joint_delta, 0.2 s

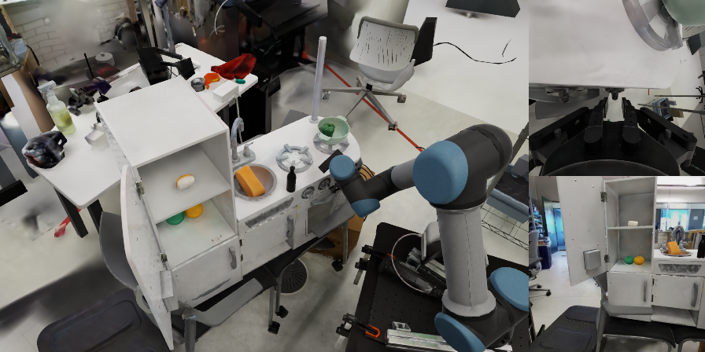R joints -214 -59 116 -168 -119 -12, 506 -328 215, -1 -58 -81, -47 -72 51, 26. Camera 371 689 1312, 28 -62 -74, -91 -42 0

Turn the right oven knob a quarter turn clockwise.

R499505488506502500499
